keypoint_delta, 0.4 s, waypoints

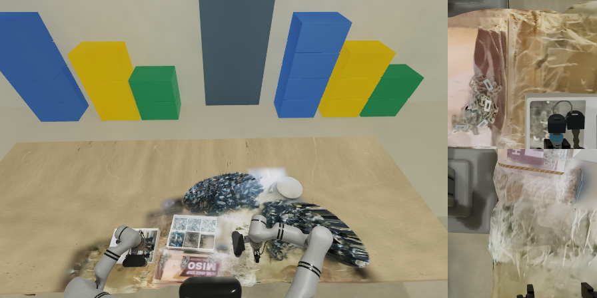R 161 1096 336, 8 100 1, -13 0 99, 63. L -386 1184 374, 0 99 14, -100 0 -1, 13. Camera 1208, 1 73 68, 100 -1 0

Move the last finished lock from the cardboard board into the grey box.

R500500500500500495499500504 L500502500488501500512501500
